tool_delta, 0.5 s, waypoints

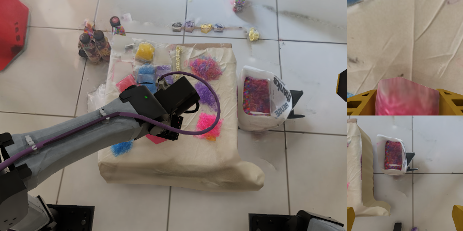R 357 424 194, 3 89 45, 100 0 -6, 93. L -37 659 190, 5 98 22, 96 2 -28, 51. Camera 716, -1 95 31, 100 1 0

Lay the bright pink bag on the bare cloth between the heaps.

R500500500 L501506516498501501497
